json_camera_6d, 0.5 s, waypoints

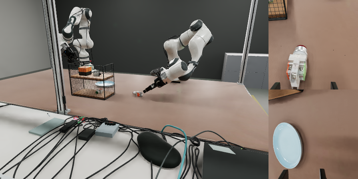R -554 -252 1755, 60 80 -3, -69 54 48, 45. L 93 7 1396, -67 45 59, 53 -27 81, 68. Camera 468, 0 -96 -29
{"right": {"position": [-0.554, -0.252, 1.755], "rotation": [-0.395, 0.268, -0.879, -0.695, 0.539, 0.477], "gripper": 0.045}, "left": {"position": [0.093, 0.007, 1.396], "rotation": [-0.521, -0.852, 0.056, 0.527, -0.269, 0.806], "gripper": 0.068}}

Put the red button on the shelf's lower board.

{"right": {"position": [-0.554, -0.252, 1.755], "rotation": [-0.395, 0.268, -0.879, -0.695, 0.539, 0.477], "gripper": 0.045}, "left": {"position": [0.038, 0.030, 1.416], "rotation": [-0.485, -0.870, 0.084, 0.565, -0.238, 0.790], "gripper": 0.068}}
